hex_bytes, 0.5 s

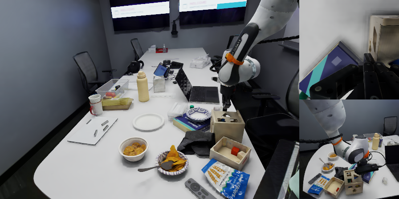R 387 496 849, 3 100 8, -22 8 -97, 0. Camera 626, -4 42 91, 100 8 0

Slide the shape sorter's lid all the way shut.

80080A7FF800800800FFB
